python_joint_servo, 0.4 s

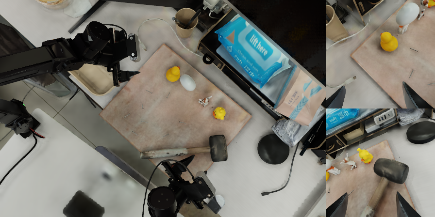R joints 50 41 19 -14 45 52, 242 -202 129, 89 0 -45, -20 -90 -38, 56. L joints -17 83 52 -13 16 23, 369 141 127, 55 -46 -69, -70 -71 -8, 75. Camera 180 -122 1022, 14 11 -98, 64 -77 0
right.servo_j([0.873, 0.713, 0.330, -0.241, 0.786, 0.907])
right.gripper.move(0.056)
left.servo_j([-0.293, 1.453, 0.904, -0.226, 0.271, 0.399])
left.gripper.move(0.075)

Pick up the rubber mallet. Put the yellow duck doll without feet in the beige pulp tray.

right.servo_j([1.069, 0.985, 0.529, -0.580, 0.877, 1.547])
right.gripper.move(0.055)
left.servo_j([-0.361, 1.723, 1.280, -0.542, 0.300, 0.566])
left.gripper.move(0.074)
